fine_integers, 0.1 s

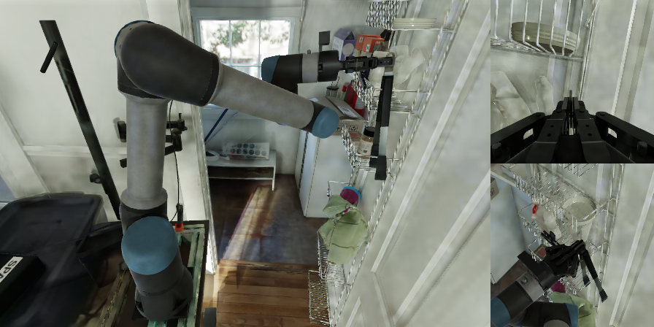R 570 228 555, 94 -32 13, -34 -93 16, 5. Camera 196 -374 659, 5 84 -54, 100 -6 0
57013,22821,55484,18564,-1566,20612,481

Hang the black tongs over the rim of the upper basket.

57655,22293,54134,19132,-1558,20178,8
